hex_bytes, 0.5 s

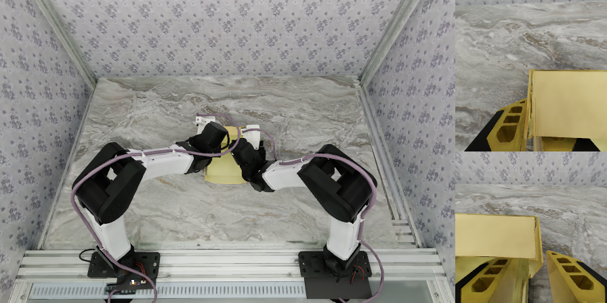R 67 794 501, 2 47 88, 100 -3 -1, 36. L -79 794 507, -1 68 74, 100 3 -2, 6. Camera 855, -1 86 50, 100 1 0

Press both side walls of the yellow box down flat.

7FC7FC8017FD7FC80D9A17FE8057FC800800800FFC
